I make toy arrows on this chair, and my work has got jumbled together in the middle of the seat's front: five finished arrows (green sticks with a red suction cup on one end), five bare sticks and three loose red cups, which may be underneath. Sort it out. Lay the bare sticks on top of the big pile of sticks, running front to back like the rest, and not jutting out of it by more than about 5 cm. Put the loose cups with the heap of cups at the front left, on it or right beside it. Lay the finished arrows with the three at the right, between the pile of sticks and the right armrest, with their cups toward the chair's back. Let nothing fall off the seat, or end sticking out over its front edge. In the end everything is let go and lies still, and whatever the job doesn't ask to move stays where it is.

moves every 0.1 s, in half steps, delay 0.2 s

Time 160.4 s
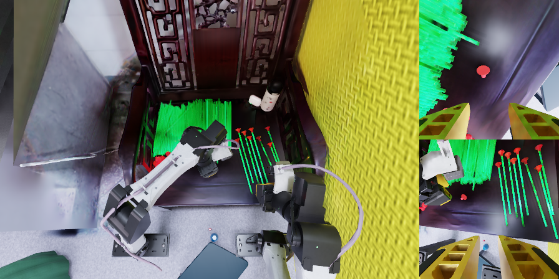C569 R536664275475580555597521513018 L493701300508600498544495410037

R491504479517482492500 L502542496500500513500
R491506479517484492500 L499544496501500512500
R492506476517486492500 L498550494499500511500
R492502483514488495500 L497542492499500511500
R489502489507488500500 L493536498500500510500
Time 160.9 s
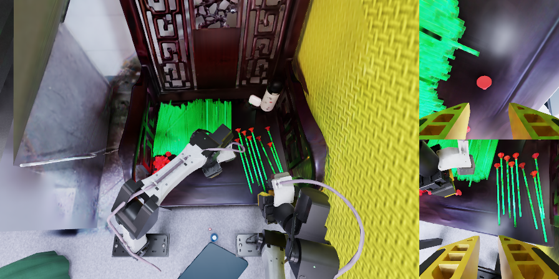C569 R537666270478576561597510522018 L495708300504600500544498410037

R487504493504488502500 L488532501499498508500
R485504497501490504500 L487532503499498508500
R483504498501490504500 L485534504499496508500
R484504499499492506500 L484534502499496508500
R486504498499492506500 L482532503499496508500
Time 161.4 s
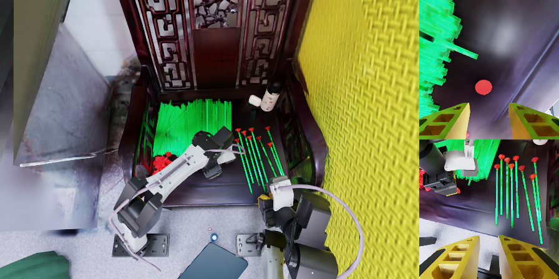C569 R537667269478576562596507526018 L495710301503600500544498410037

R487504500499494506500 L482526503499496508500
R489504499500494507500 L484522505499496508500
R489504499500494507500 L485520504499496508500
R486504498500494507500 L487520503498496507500
R489502499501496504500 L487520503499496506500
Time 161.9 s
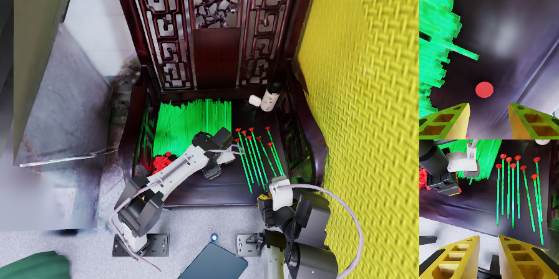C569 R536667269476576561596508528018 L495712301503600500544498410037

R494500499 L487518503499498506500
L488516501499498506500
L493510500
L497504500
hold
